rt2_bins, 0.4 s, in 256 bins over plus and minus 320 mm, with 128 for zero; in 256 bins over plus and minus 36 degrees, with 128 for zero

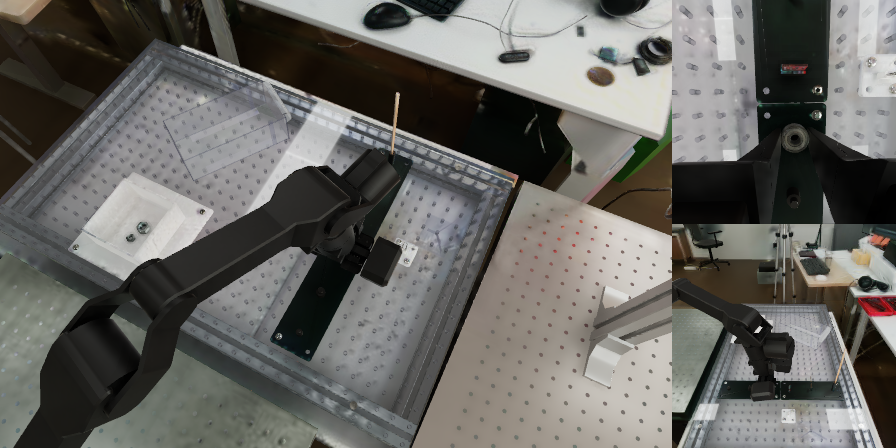R 540 -39 23, 21 5 -98, 22 -98 0, 21. Camera 320 -219 685, 34 29 -89, 64 -77 0

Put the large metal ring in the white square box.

0 125 133 145 129 126 128 221
